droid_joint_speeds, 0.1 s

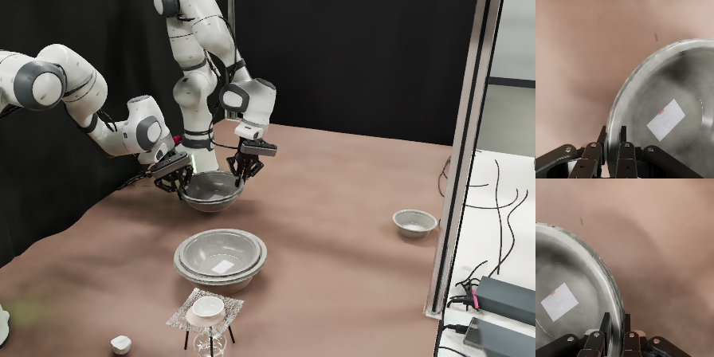R joints 75 30 4 -108 -25 151 141, 149 153 97, 20 22 -95, -67 -68 -30, 15. L joints 8 -10 -42 -157 -38 141 43, 288 296 99, -19 -22 -96, -68 -68 29, 15. Camera 984 -1109 860, -35 83 -43, 92 39 0

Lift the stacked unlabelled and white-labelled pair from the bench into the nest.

[-0.13, -0.08, 0.02, 0.00, 0.08, -0.05, -0.18, 1.00, 0.10, 0.11, 0.01, 0.24, 0.21, -0.12, -0.13, 1.00]
